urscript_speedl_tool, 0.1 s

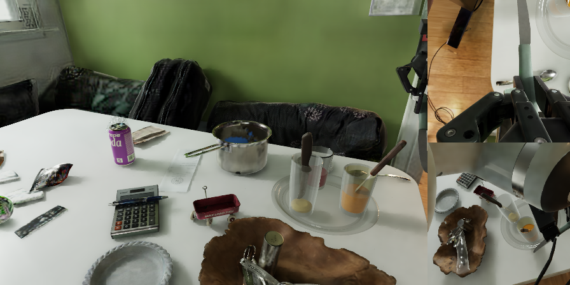R 449 206 576, -4 99 -11, -91 0 41, 19. Camera 428, -1 43 90, 100 3 0

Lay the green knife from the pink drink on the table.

speedl(in_tool([-0.012, -0.008, 0.140, -0.04, 0.49, 0.10]), a=5)
rq_move(255)
